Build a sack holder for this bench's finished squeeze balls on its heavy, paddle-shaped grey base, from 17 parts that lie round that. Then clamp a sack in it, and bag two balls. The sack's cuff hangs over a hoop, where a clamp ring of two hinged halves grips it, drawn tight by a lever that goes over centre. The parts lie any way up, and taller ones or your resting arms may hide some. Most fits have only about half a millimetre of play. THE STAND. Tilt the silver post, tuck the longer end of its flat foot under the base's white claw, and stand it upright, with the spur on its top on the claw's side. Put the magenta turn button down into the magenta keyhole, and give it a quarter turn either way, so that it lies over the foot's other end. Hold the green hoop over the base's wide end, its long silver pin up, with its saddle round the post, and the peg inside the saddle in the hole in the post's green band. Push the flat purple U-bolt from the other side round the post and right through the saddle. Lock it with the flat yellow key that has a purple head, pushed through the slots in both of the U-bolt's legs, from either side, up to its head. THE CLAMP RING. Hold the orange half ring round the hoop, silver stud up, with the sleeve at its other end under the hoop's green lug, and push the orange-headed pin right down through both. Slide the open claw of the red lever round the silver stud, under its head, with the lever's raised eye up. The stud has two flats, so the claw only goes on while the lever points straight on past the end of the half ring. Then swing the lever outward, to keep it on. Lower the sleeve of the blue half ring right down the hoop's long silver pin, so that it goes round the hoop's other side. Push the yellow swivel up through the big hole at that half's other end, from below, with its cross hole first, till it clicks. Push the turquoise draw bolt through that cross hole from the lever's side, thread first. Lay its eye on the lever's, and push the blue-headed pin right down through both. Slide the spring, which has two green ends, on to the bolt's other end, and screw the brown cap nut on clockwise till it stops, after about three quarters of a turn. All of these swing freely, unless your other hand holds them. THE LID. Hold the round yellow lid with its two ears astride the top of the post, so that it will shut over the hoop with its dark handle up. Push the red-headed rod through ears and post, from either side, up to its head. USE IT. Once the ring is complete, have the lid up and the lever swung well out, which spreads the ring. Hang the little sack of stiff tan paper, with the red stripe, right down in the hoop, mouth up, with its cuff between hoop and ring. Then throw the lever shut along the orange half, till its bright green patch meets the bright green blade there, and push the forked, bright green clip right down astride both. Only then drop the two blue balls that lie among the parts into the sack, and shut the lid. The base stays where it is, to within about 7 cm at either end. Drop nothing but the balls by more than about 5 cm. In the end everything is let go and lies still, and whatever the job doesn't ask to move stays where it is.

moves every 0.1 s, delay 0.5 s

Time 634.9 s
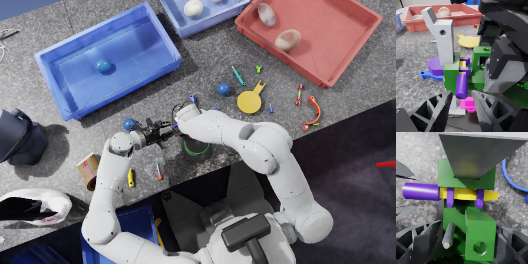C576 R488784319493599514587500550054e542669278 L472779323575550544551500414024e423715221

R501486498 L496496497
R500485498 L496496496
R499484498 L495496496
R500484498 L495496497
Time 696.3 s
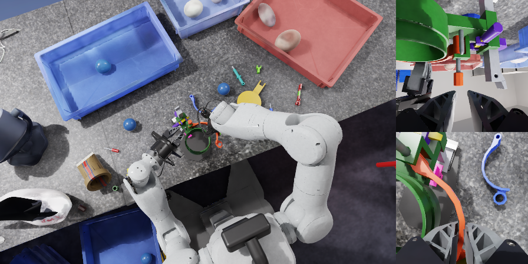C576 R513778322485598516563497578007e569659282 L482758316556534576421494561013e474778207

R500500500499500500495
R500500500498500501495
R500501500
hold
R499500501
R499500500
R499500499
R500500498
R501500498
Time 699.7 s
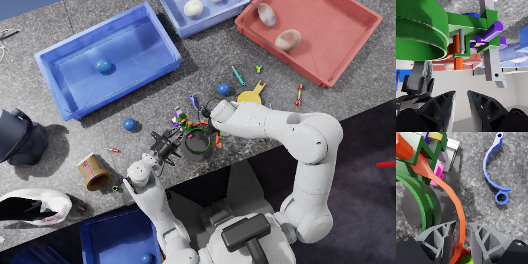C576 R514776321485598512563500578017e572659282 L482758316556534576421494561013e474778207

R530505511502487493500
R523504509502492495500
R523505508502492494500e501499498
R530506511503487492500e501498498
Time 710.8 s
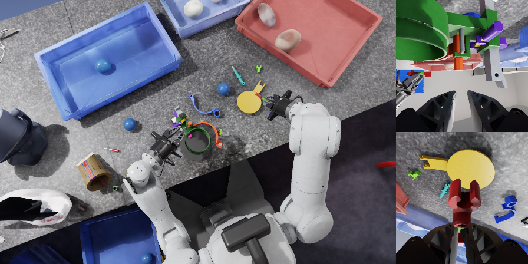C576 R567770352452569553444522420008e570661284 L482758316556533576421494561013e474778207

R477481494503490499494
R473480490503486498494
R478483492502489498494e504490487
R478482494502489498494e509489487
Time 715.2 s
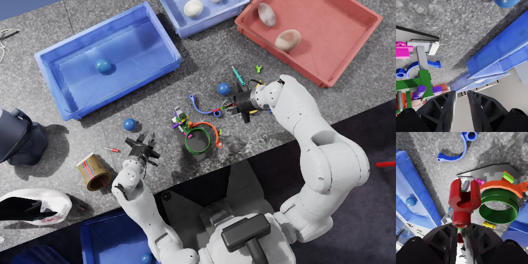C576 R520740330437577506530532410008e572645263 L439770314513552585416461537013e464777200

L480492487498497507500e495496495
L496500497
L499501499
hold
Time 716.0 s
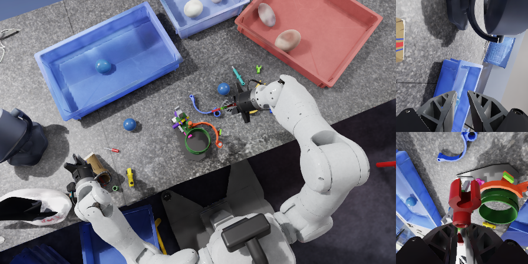C576 R520740330437577506530532410008e572645263 L374761288448547571454414522013e449769186

L469479481497497514500e484486481
L459466474496496520500e478478474
L455452472494496525500e473470470
L458439474493498529500e471461468
L465427482493500532500e470454469
L477421492492503533500e472447473
L492419504491506533500e475443478
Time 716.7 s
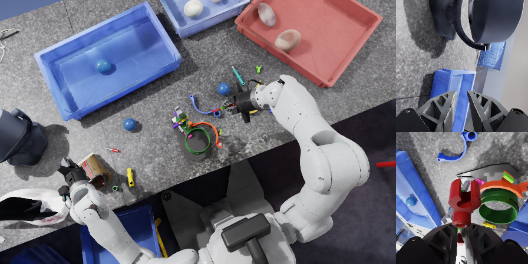C576 R520740330437577506530532410008e572645263 L365754283439540568466409524013e444765181

L505422514491508531500e479442485
L517431524492510529500e483444491
L524442528492511525500e487450497
L527458528492510520500e491458501
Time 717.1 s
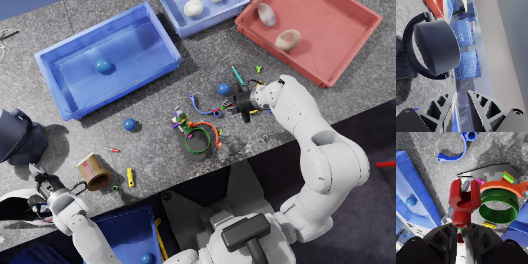C576 R520740330437577506530532410008e572645263 L350726275426516565508405531013e433749169

L524469523495508515500e494468502
L515485515497505509500e497481502
L505496506498502503500e499493501
hold
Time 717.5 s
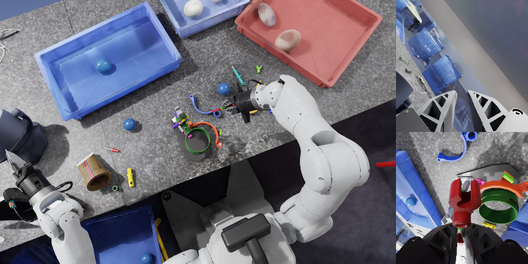C576 R520740330437577506530532410008e572645263 L355692283435490576555425537013e424725163

hold
hold
hold
L505494504499501504500e499495501
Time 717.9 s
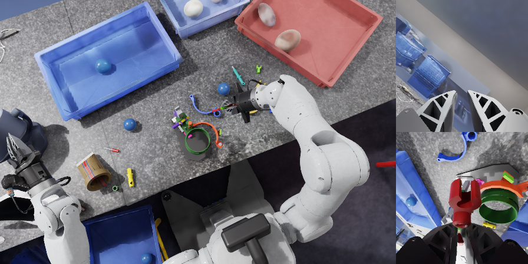C576 R520740330437577506530532410008e572645263 L361684290444485581569436536013e422715164

L522476516496506513500e498480504
L546459533491513524500e497462509
L572454550486519533500e498447517
L593462558482523537500e502440524
L608482562479526537500e506439532
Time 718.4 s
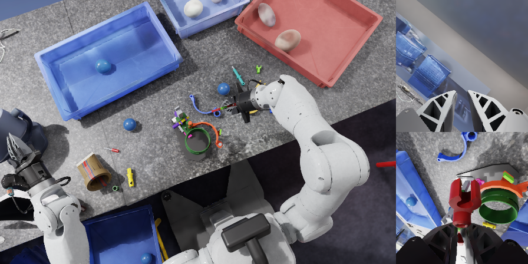C576 R520740330437577506530532410008e572645263 L362683291444484581570438536013e422711165

L612502557478526535500e511444537
L602518546479523529500e513453537
L581524532483519522500e513466532
L550519518490512513500e509481521
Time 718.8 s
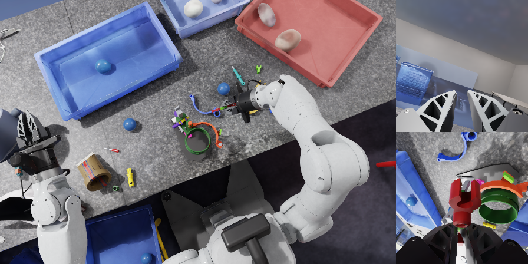C576 R520740330437577506530532410008e572645263 L385668306470481594593474525013e422697169

L518508507496504504500e503493508
L502502501
hold
hold
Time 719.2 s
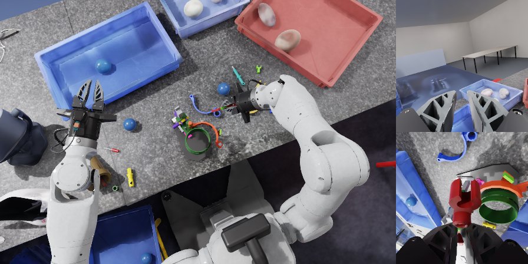C576 R520740330437577506530532410008e572645263 L433670328512510599595526486013e426676183

hold
L510505503498502503500e502497504
L536518509492508509500e507488515
L568537515484516517500e516477531
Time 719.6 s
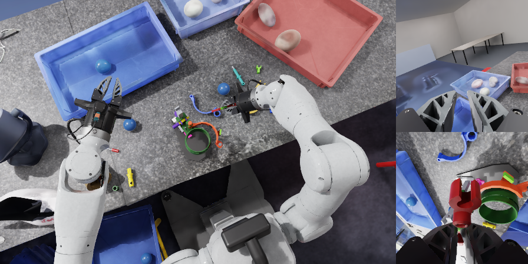C576 R520740330437577506530532410008e572645263 L437673330515514598594529481013e428671188

L591556514478523523500e525471544
L602573506474526526500e532472554
L601584494472526527500e538478558
L593585482472525525500e541484557
L577576474475522521500e540491550
L557559474481517516500e534497539
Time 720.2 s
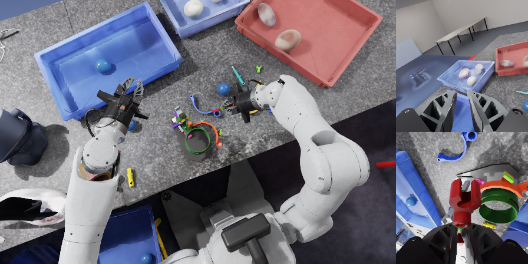C576 R520740330437577506530532410008e572645263 L462687334529538588579542455013e434665199

L532536483488510510500e521500524
L512514494496504504500e509501510
L502502500
hold
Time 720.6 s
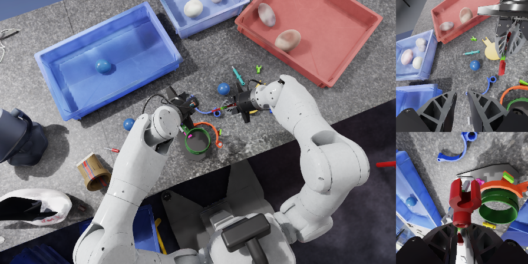C576 R520740330437577506530532410008e572645263 L499721328533579551540538416013e448657218

hold
hold
L504504502500500500509
L507508504499499500509
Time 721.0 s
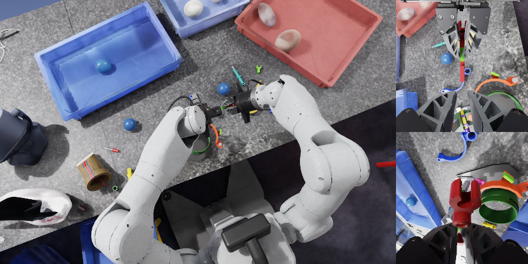C576 R520740330437577506530532410008e572645263 L507730323530586541529532410013e455657226

L509510504499500499506
L508509505
L507508504
L506507503
L505507503
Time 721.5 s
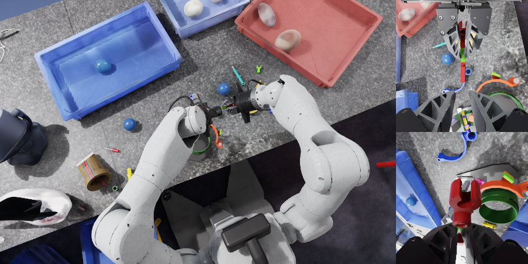C576 R520740330437577506530532410008e572645263 L508731324530586541529532410018e456657227

L504507503
L504506503
L503505503
L503505502
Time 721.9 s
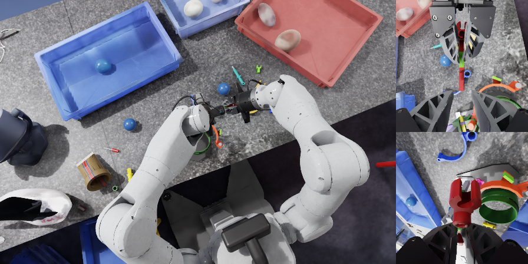C576 R520740330437577506530532410008e572645263 L511735326530586540530532410022e457659230

L503505502
L503505502
L503504502
L503504502
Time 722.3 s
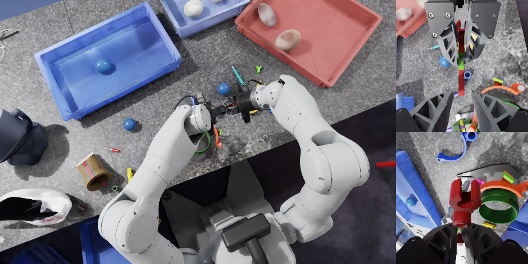C576 R520740330437577506530532410008e572645263 L512737327530586540530532410022e458660232

L502503501
L502503501
L502503501
L502504502
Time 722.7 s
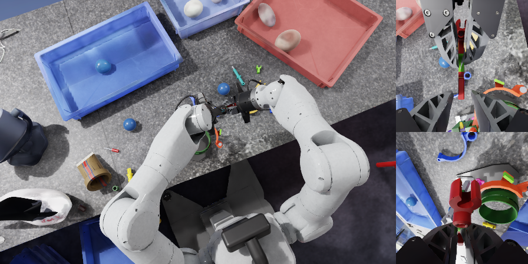C576 R520740330437577506530532410008e572645263 L513739328530586540530532410022e458660233

L502503502
L502504502
L502504502
L502505501
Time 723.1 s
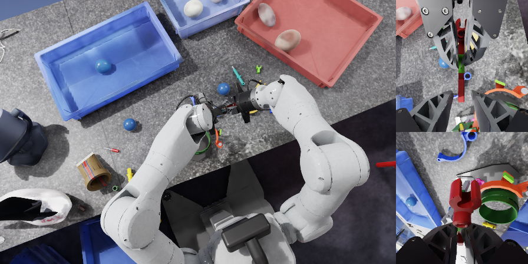C576 R520740330437577506530532410008e572645263 L513740328530586540530532410022e458661234

L501504501
L501503500499499500478
L501501500499499500478
L501501500500500500491
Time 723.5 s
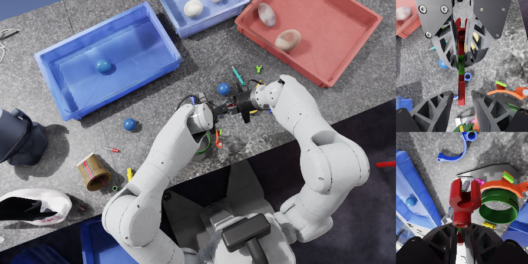C576 R520740330437577506530532410008e572645263 L514741329530586540530532410022e459661235

L501501500500500500493
L500501500500500500493
L500500500500500500493
hold
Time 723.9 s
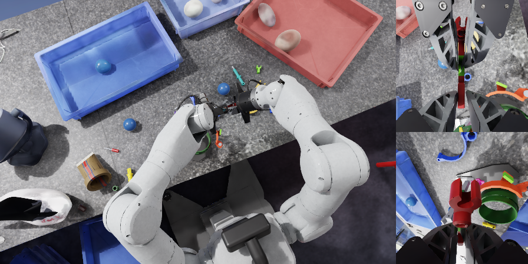C576 R520740330437577506530531410008e572645263 L514742329530586540530531410009e459662235

hold
hold
hold
R500500500500499500514
R500500500500499500512
R500500500500499500508
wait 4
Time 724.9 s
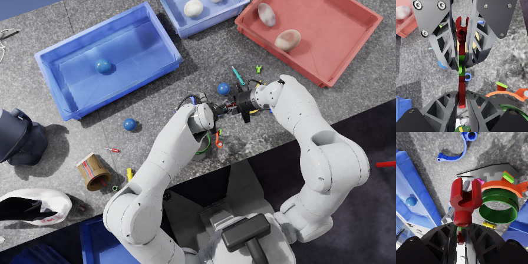C576 R520740330436577506530532410014e572645263 L514742329530586540530531410008e459662236

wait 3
R515482499
R530464498
R535465506494504503500
R533478510488507504500
R529491512484508504516
R525497512483508504516
R523501511483507504508
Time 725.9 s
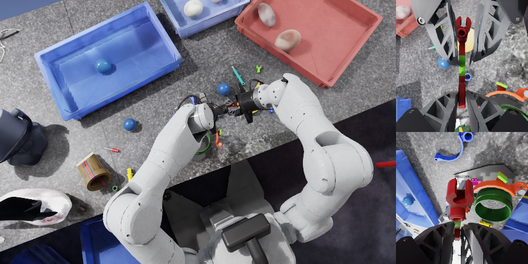C576 R526734329437578504532530410018e577645263 L514742329530586540530531410008e459662236

R522503509483507504500
R519506507483507504500e525519520
R518509505483507504500e526521519
R513511501483507505500
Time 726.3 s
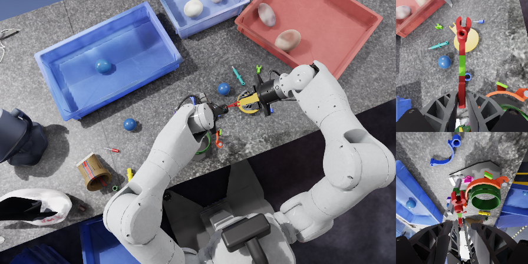C576 R538728332433574493521511403033e588647266 L514742329530586540530531410008e459662236

R511514498483508504500
R508519494482507504500
R505521492482507504500e521522512
R502523491482507503500e523523511
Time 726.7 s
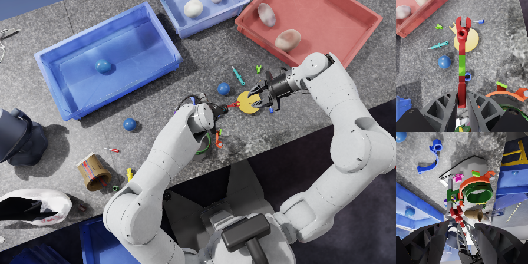C576 R546730334428567482512486402034e596654275 L514742329530586540530531410008e459662236

R497521492483507505500
R495523492482506505500
R495524491482506504500
R493524492482507503500e515526510
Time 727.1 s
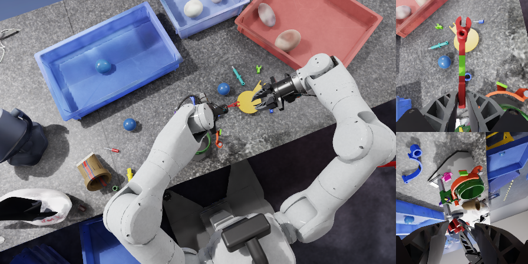C576 R549736333423558475504465406034e602661280 L514742329530586540530531410008e459662236

R492524492482507503500e518528508
R490522492482507505500
R490523492482506505500
R491524492482506504500
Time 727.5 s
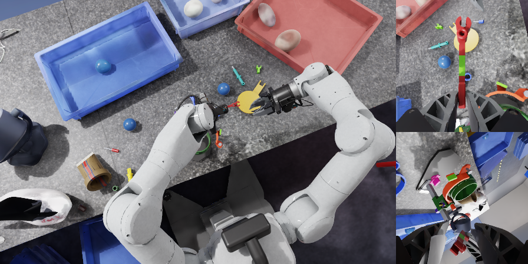C576 R548745330417546469499443418034e608670285 L514742329530586540530531410008e459662236

R491525493481507503500e511531507
R490525492481507503500e513533505
R489523493482507505500
R489524493482506504500
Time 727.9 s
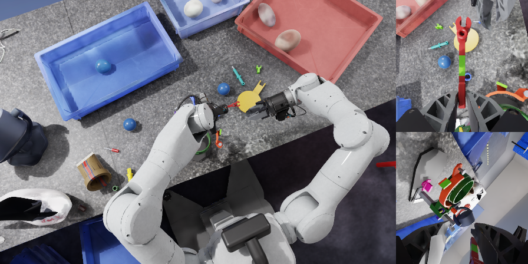C576 R544755326411531467495422438034e613682289 L514742329530586540530531410008e459662236

R490526492482506503500
R490524492483506503500e505530502
R491521493485505503500e508529499
R494515496489504503500
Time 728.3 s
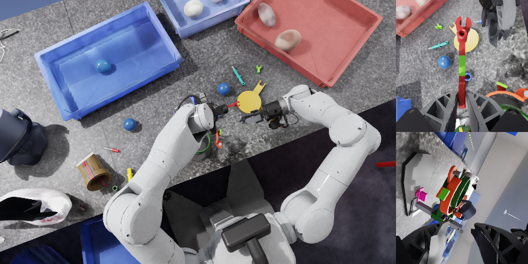C576 R540764324406518470495408461034e615693293 L514742329530586540530531410008e459662236

R493511496492503501500
R491508496494502501500
R491506496495501501500e505512498
R492505496496501501500e508512496
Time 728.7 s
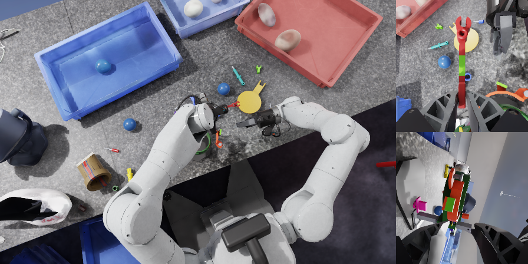C576 R536773322403506476497401484034e614702295 L514742329530586540530531410008e459662236

R495502498497502501500
R495502497497501501500
R495502498
R495503497497500500500
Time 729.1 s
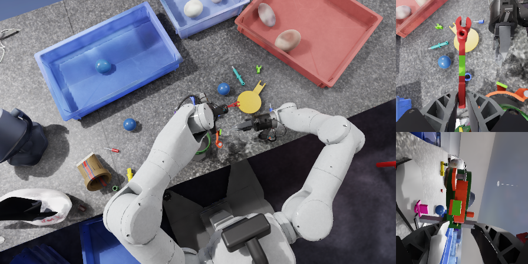C576 R533776320402503478498400493034e614708295 L514742329530586540530531410008e459662236

R495503498e505508497
R496502498e508509495
hold
hold
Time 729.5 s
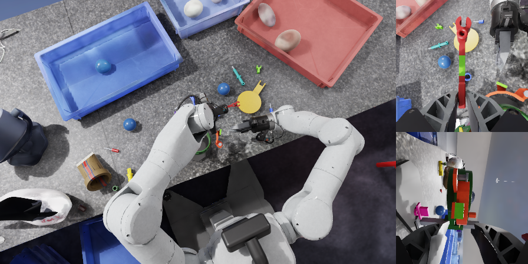C576 R532777320402501480499400496034e616710294 L514742329530586540530531410008e459662236

hold
hold
hold
hold
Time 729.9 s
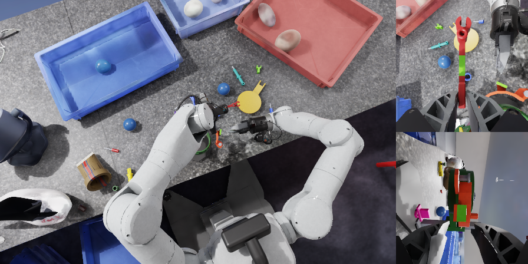C576 R530778320402501480500400498034e617712293 L514742329530586540530531410008e459662236

hold
L494498502500498500493e499499498
L476491506502494501493e495495491
L449479511506488502493e490489479
L422467513509481503493e486484467
L401458508511475503493e484482457
L386449499513471502493e482483448
L375444485514469500493e480486439
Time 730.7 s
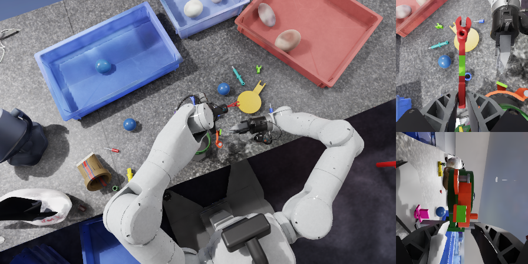C576 R530778319402501480499400498034e617712293 L511741330528586542533532411008e458660232

L370444468515466498493e480492433
L372450452515465494493e481500428
L382462438515466491493e481509428
L394478430514467488493e482519429
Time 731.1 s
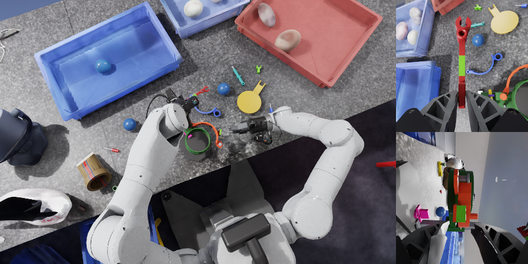C576 R530778319402501480500400498034e617712293 L473724334508579561558546433008e452655217

L413497428513471484493e483528435
L433514434512475481493e483536442
L453528443510479480493e484541451
L473537457508484480493e485544462
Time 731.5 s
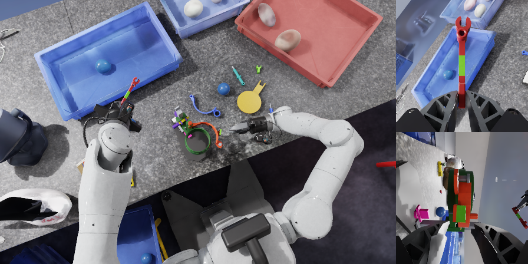C576 R530778319402501480500400498034e617712293 L421703316479564574584550480008e443655190

L490541471506489480493e486544472
L503541483505493482493e487541481
L511536492504496485493e489536488
L515530498502498487493e491529494
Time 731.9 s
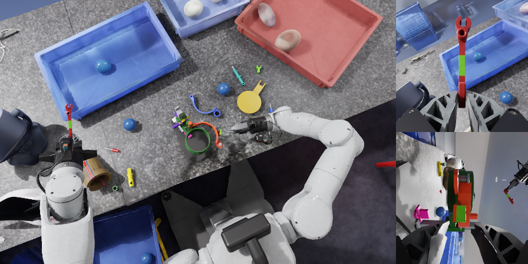C576 R530778319402501480500400498034e617712293 L391707289466559574594527522008e436668167

L514521502501499491493e493521498
L509512502501500495493e496513500
L505505501e498505500
L502501500
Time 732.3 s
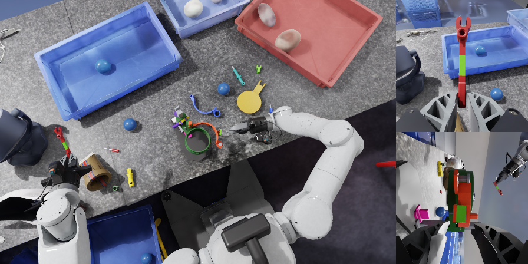C576 R530778319402501480500400498034e617712293 L389722281471561574594503534008e431682157

hold
hold
hold
hold
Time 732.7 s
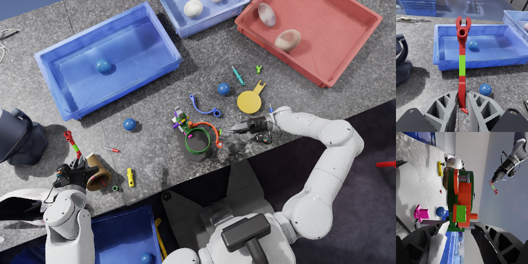C576 R530778319402501480500400498034e617712293 L393729281477562575593492535008e429690156

L502503500500500499493e499503501
L507509502500500496493e497509501
L516518505500501493493e494517503
L527525509500502490493e491524505
L541530514499505487493e489530509
L556531520499508486493e487534515
